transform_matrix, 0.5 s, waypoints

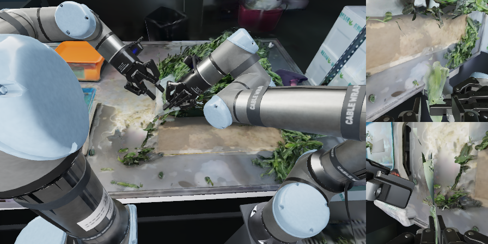R 355 0 244, 0 71 -71, 0 -71 -71, 8. L 401 30 270, -38 -64 -67, -2 -71 70, 42. Camera -113 5 725, 63 -8 -77, -12 -99 1
right matrix: 1.000 -0.003 -0.002 0.355 -0.001 -0.708 0.706 0.000 -0.004 -0.706 -0.708 0.244; gripper: 0.008
left matrix: 0.925 -0.021 -0.379 0.401 -0.279 -0.714 -0.642 0.030 -0.257 0.700 -0.666 0.270; gripper: 0.042

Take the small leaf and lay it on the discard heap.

right matrix: 0.982 0.145 -0.123 0.319 0.190 -0.702 0.687 -0.089 0.013 -0.698 -0.716 0.207
left matrix: 0.720 -0.593 -0.359 0.376 -0.693 -0.639 -0.334 0.082 -0.031 0.490 -0.871 0.237; gripper: 0.061
